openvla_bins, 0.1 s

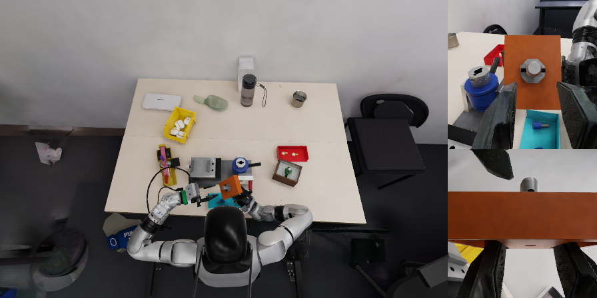R 31 154 910, -69 -68 -22, 63 -44 -64, 38. L -36 163 872, 97 -19 18, 24 90 -37, 34. Camera 1058, -2 -41 -91

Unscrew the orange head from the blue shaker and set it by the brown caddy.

128 128 128 128 128 128 53 132 126 129 127 128 128 107
